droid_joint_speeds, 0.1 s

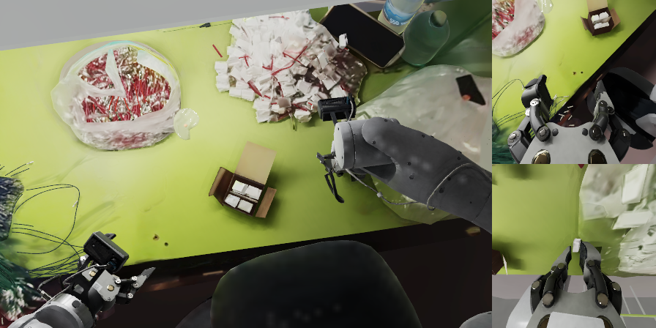R joints -43 -45 24 -101 -27 54 77, 339 -196 14, -1 1 -100, -5 -100 -1, 15. L joints 22 4 32 -128 43 4 8, 244 235 100, 52 -56 -64, -74 -68 0, 82. Camera 187 32 1277, 15 -3 -99, -19 -98 0

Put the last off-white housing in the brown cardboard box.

[0.04, 0.00, -0.04, 0.02, 0.05, 0.00, -0.01, 1.00, 0.00, 0.00, 0.00, 0.00, 0.00, 0.00, 0.00, 0.32]
